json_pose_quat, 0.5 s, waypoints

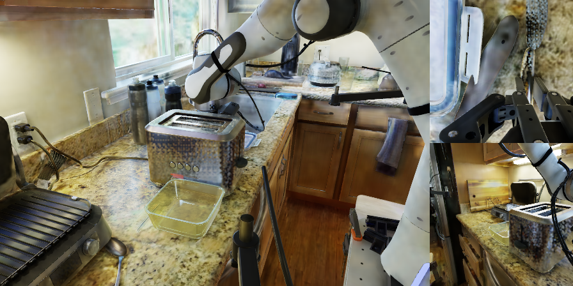R 635 -223 15, -4 2 -100, -20 98 2, 18. Camera 180 620 482, 42 -81 -41, -89 -46 0
{"arm": {"position": [0.635, -0.223, 0.015], "rotation": [0.018, 0.099, -0.995, -0.010], "gripper": 0.018}}

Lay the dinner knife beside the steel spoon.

{"arm": {"position": [0.623, -0.220, 0.198], "rotation": [0.020, 0.096, -0.995, -0.010], "gripper": 0.000}}
